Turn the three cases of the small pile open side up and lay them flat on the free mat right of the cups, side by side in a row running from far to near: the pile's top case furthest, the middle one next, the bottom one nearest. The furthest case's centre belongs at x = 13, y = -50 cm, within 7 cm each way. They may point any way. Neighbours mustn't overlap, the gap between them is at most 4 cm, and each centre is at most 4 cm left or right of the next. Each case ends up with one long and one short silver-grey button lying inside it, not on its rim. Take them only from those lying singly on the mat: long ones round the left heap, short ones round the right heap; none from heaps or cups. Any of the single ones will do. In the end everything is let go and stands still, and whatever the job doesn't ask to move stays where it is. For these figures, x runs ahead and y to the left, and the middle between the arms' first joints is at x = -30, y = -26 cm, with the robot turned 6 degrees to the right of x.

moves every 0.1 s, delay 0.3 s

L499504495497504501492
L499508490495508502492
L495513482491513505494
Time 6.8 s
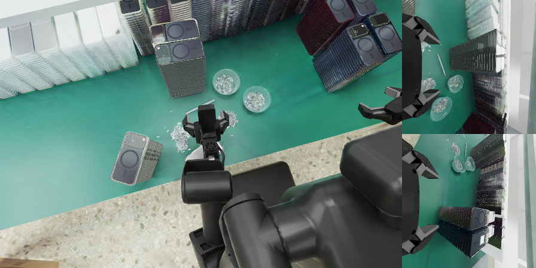C577 R641690328459558570586500551107e666659206 L503693314492559580599498512107e516685199

L495520474486518507500
L492523470484521509500e430464485
L492523469484522508500e428454486
L488524468484522509500
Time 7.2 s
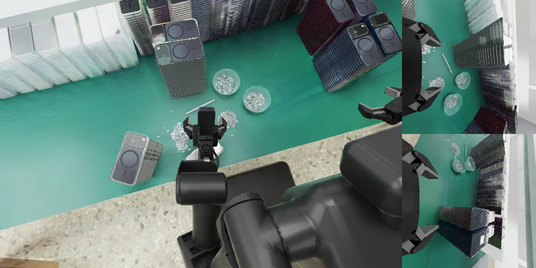C577 R641690328459558570586500551107e666659206 L503698307504569572600503492099e501678196

L492525468484522509500
L493526467483522509500
L494525467483523508500
L494523470485521507500e460447522
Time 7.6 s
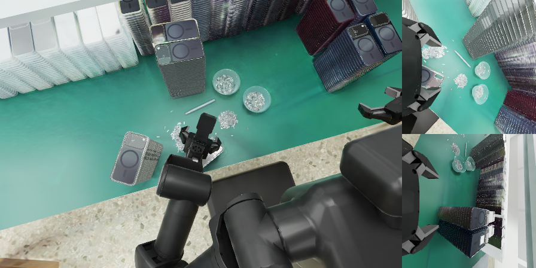C577 R641690328459558570586500551107e666659206 L501707295515584551590509458099e476660194

L495522471485519506500e468453526
L496518476488515505500
L496513483491511504500
L498510487494508503500
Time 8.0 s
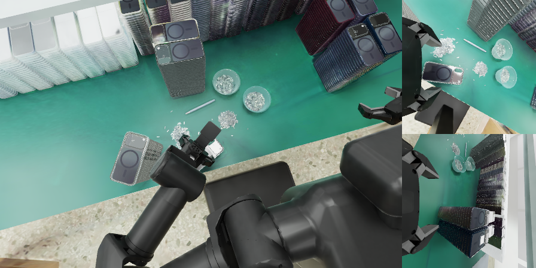C577 R641690328459558570586500551107e666659206 L499717282519595526572504431099e460640200

L498507491496507503500
L499504494497504501500
hold
hold
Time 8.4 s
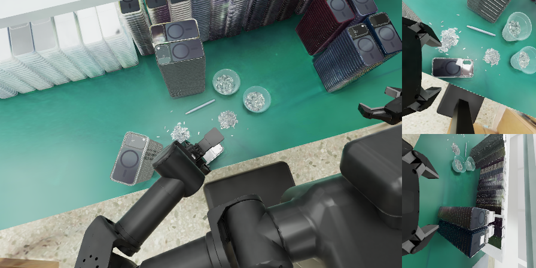C577 R641690328459558570586500551107e666659206 L498721277517598514562501421099e454632207

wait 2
L502511502500499500492
L504521504500499500492
L506528506500499500494
L509532506
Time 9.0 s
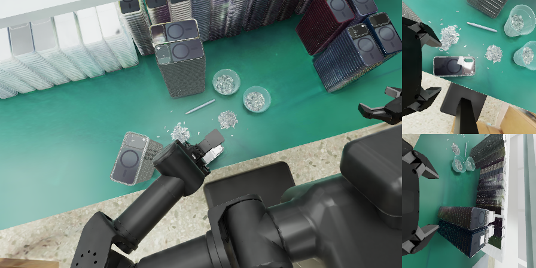C577 R641690328459558570586500551107e666659206 L498723277516598513562500421097e454634209

L508526504
L506518502500499499500
L503509502
L502503500
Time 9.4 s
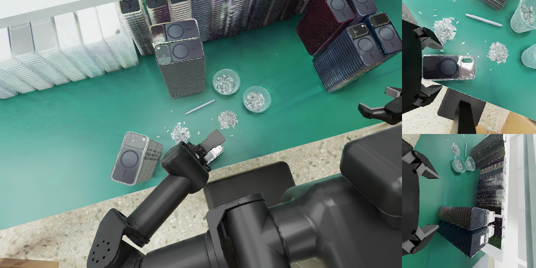C577 R641690328459558570586500551107e666659206 L499733279516598513562501422091e457643209

hold
hold
R500500500500500500487 L500500501500500500478
R500500500500500500487 L500500501500500500478
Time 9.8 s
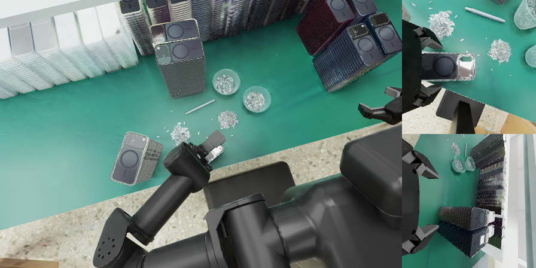C577 R641690328459558570586500551107e666659206 L500737279516598513563500422091e459646209

R500500500500500500490 L501500501500500500485
L500500500500500500495
L500500500500500500495
L500500500500500500495
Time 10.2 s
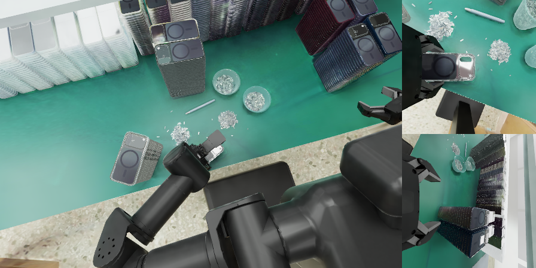C577 R641690328459558570586500551095e666659206 L500737279516598513563500422075e459646209

L500500500500500500505
R493500496500497502500 L501489500
R486500492500495504500 L501478501
R474502484500490508500e514478492 L514463510503500494500
R464503478500486511500e521472492 L528453515505501489500
R460507472498483511500 L535449520507502486500
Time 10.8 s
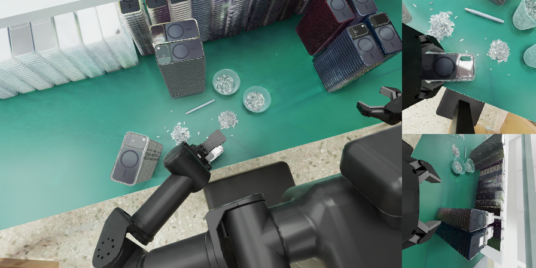C577 R639690327456556570585501553094e666657205 L501734279516598513563500422075e458645209

R454505470499481513500 L539450522507501484500
R453502472500481513500e521488508 L541451523508501481500
R452502473499481513500e525493515 L542451524510502478500
R452500475499480513500 L537457521510502476500
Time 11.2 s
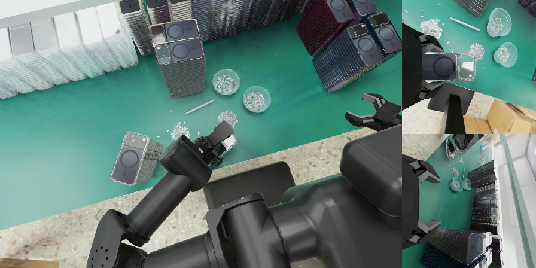C577 R624689318433547558570513570094e672650203 L513715284534592518561493421075e458643209

R451495480500481514500 L534462518510501474500
R451490486500481515500 L528470515510501473500
R450487489500481515500 L526474512510501473500e519519482
R451483495502481514500 L522480510509501473500
